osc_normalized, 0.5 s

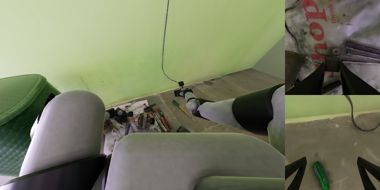R 688 -339 154, 73 -13 -67, 3 -98 22, 89. L 423 222 35, 3 -28 -96, -100 -8 -1, 26. Base. Camera 61 61 750, 70 0 -71, 0 -100 0

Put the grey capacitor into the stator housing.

[0.000, 0.000, 0.000, 0.000, 0.000, 0.000, -0.98, -0.079, 0.241, 0.494, 0.143, -0.073, 0.173, 0.58, 0.000, 0.000, 0.000]
